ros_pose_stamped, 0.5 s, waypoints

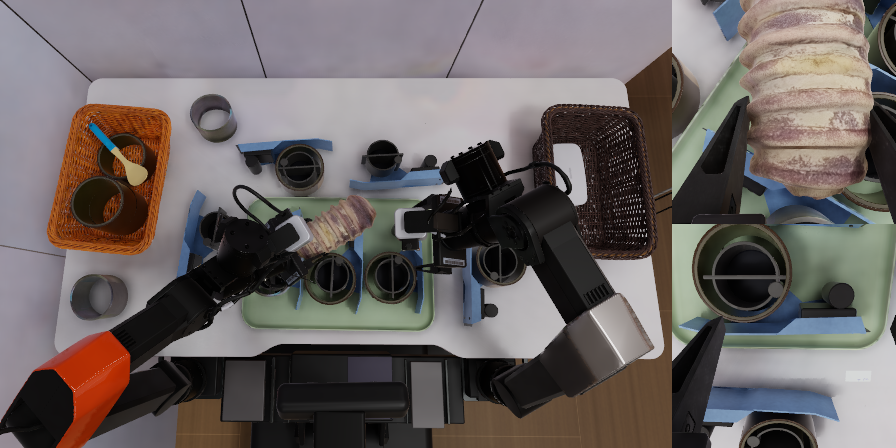R 257 -125 174, 0 44 -90, 100 0 0, 90. L 264 46 134, 41 -68 -61, -86 -52 0, 59. Camera 145 4 847, 20 1 -98, 1 -100 -1
right_pose: {position: {x: 0.2573, y: -0.1251, z: 0.1741}, orientation: {x: -0.688, y: -0.689, z: -0.161, w: 0.158}}
right_gripper: {position: 0.0897}
left_pose: {position: {x: 0.2637, y: 0.0461, z: 0.1340}, orientation: {x: 0.782, y: -0.441, z: 0.384, w: 0.216}}
left_gripper: {position: 0.0593}

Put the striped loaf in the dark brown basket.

right_pose: {position: {x: 0.2564, y: -0.1240, z: 0.1742}, orientation: {x: -0.687, y: -0.691, z: -0.161, w: 0.158}}
right_gripper: {position: 0.0909}
left_pose: {position: {x: 0.2583, y: -0.0042, z: 0.1258}, orientation: {x: 0.704, y: -0.561, z: 0.340, w: 0.272}}
left_gripper: {position: 0.0180}
